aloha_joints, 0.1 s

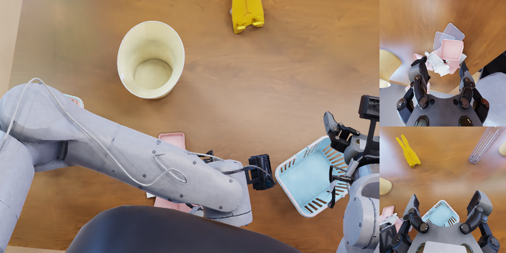R joints -90 -79 93 -126 -76 -3 63, 454 -243 229, 80 13 -58, 15 -99 -1, 121. L joints 24 -81 8 -98 38 31 -86, 257 -12 88, 10 9 -99, -88 -46 -13, 74. Camera 195 12 1055, 17 6 -98, 30 -95 0
[0.410, -1.422, 0.141, -1.704, 0.655, 0.535, -1.502, 0.61, -1.566, -1.386, 1.624, -2.205, -1.329, -0.055, 1.101, 1.00]

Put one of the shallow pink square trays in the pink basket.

[0.352, -1.480, 0.205, -1.654, 0.548, 0.544, -1.457, 0.61, -1.566, -1.386, 1.624, -2.205, -1.329, -0.055, 1.101, 1.00]
